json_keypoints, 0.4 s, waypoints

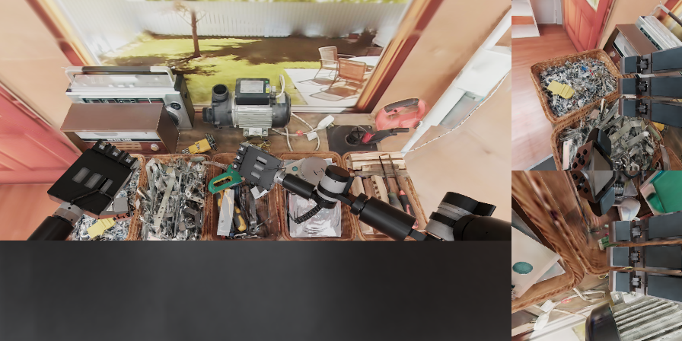R 450 -18 49, 38 -37 -85, -89 -41 -22, 17, tips -111 -69 128, -92 -89 120, -68 -108 122, -47 -128 116. L 281 348 255, -5 38 -92, 94 34 9, 41, tips -112 65 131, -107 111 131, -84 131 131, -61 150 124. Base. Head 0 63. Camera 42 0 864, 45 -1 -89, 0 -100 1
{"right": {"points": [403.9, 26.9, 150.4, 466.0, -10.4, 53.0, 433.5, -25.3, 44.9], "thumb": [-110.6, -69.2, 127.7], "index": [-91.6, -89.3, 120.0], "middle": [-68.3, -108.0, 121.9], "ring": [-46.7, -127.6, 115.8]}, "left": {"points": [286.7, 302.4, 365.7, 309.5, 358.4, 257.6, 252.3, 337.9, 252.1], "thumb": [-111.7, 65.2, 131.2], "index": [-107.1, 110.7, 130.5], "middle": [-84.1, 131.1, 131.2], "ring": [-61.2, 150.1, 124.0]}, "base": [0.0, 0.0, 0.000], "head": [0.000, 1.100]}

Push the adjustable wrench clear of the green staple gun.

{"right": {"points": [404.2, 25.5, 148.8, 466.0, -12.3, 51.4, 434.2, -26.8, 43.5], "thumb": [-110.4, -69.1, 127.8], "index": [-91.6, -89.4, 120.6], "middle": [-68.4, -108.2, 122.0]}, "left": {"points": [286.5, 302.5, 365.5, 309.0, 358.4, 257.4, 252.5, 338.2, 252.0], "thumb": [-112.2, 65.5, 130.9], "index": [-106.8, 110.4, 130.4], "middle": [-84.0, 130.9, 131.1], "ring": [-60.9, 149.8, 124.0]}}
